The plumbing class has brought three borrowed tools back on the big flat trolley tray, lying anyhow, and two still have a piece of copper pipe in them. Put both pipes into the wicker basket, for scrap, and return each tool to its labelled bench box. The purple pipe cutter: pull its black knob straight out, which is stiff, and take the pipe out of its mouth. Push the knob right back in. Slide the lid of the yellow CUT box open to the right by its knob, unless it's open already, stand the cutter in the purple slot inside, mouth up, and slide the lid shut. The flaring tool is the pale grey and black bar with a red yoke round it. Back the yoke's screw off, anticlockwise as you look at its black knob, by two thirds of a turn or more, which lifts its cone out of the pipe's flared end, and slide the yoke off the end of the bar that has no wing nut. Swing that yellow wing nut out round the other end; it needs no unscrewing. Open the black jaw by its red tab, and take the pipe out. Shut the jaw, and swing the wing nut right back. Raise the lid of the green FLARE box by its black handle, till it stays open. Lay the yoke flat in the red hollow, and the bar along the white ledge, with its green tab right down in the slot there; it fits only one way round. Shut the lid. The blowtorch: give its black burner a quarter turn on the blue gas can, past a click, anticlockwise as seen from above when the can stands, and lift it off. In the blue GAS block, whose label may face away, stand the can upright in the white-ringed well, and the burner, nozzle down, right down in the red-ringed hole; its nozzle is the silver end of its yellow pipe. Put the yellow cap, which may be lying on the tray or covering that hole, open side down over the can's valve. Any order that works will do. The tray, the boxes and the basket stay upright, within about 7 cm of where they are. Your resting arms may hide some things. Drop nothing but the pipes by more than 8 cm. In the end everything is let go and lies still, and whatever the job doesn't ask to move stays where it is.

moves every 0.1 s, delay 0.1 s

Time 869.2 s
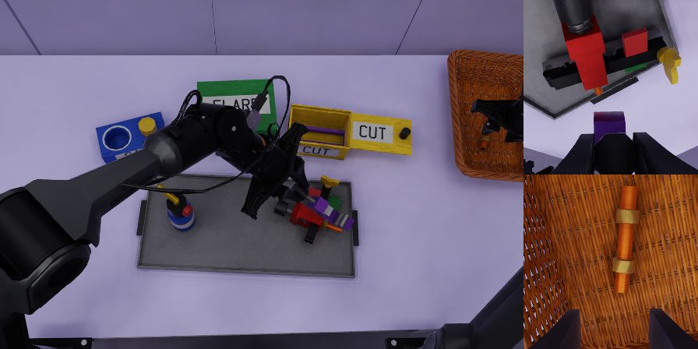C566 R621693355503598519596503472039 L523682319555583489550478584022

R470461483507477498500
R463465481507477499500
R461473481506479499500
R459479483506480499500
R464485486505483499500
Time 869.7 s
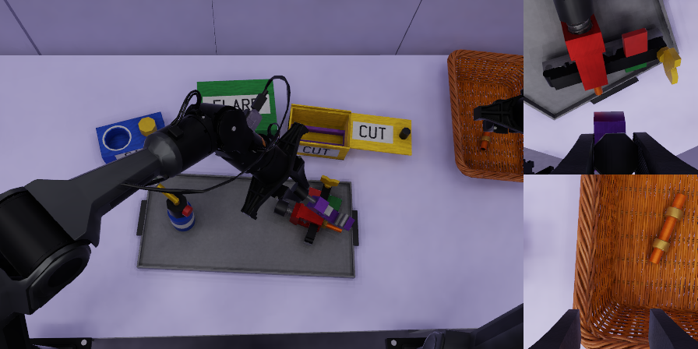C566 R610676348498595530600502502039 L523682319555583489550478584022

R464488486506485499500
R463489486507485498500
R463490486507485498500
R462492486507485498500
R461494485507485499500
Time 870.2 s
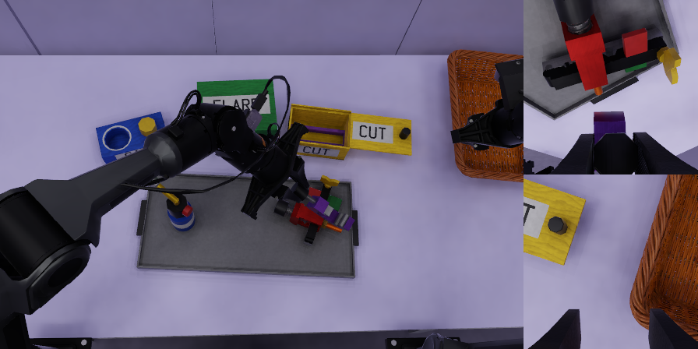C566 R595670340492593536597499524039 L523682319555583489550478584022

R459496485507485499500
R472498491505490499500
R472500491505490499500
R468501488505489499500
R461501485506487499500
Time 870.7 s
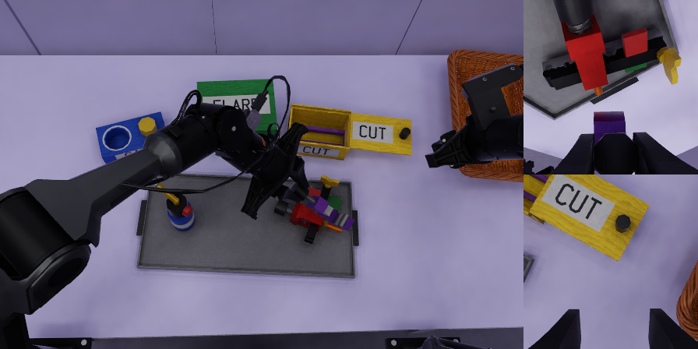C566 R581668334486591540591496541039 L523682319555583489550478584022

R471501490505490499500
R472502490505490499500
R468504488506489499500
R462505485506487499500
R472504490505490499500
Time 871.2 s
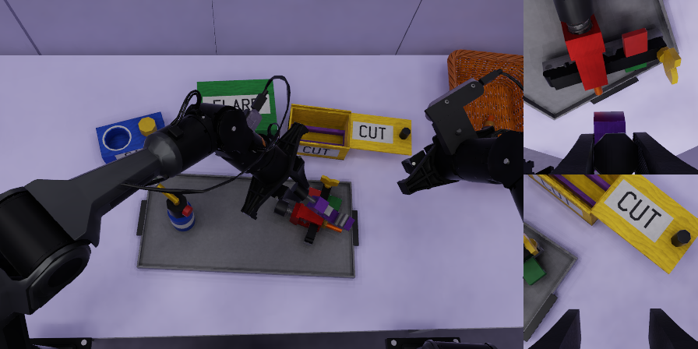C566 R568668327480588543583492555039 L523682319555583489550478584022

R473506490505491499500
R469508488506490498500
R463510485506488498500
R475507490505491498500
R476509490505491499500
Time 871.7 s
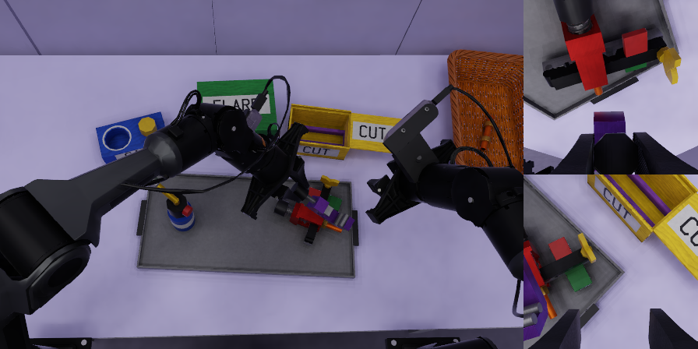C566 R554670320473586544573488568039 L523682319555583489550478584022

R472511489506489499500
R468512487506488498500
R475510491506491498500
R480509493505492499500
R482508495505493499500
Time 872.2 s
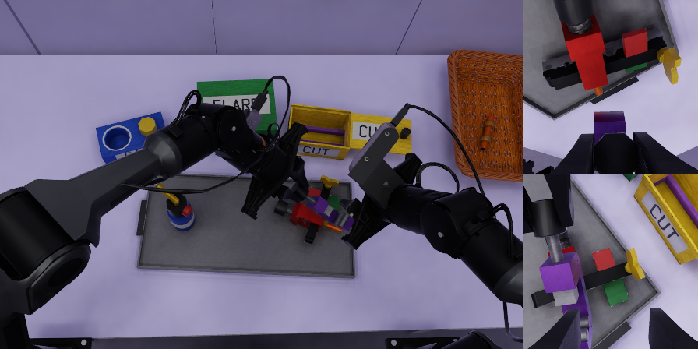C566 R543674314468584544562483577039 L523682319555583489550478584022

R483508495505493500500
R485508496504494500500
R488507497503495500500
R489506498503496499500
R490507498503496499500
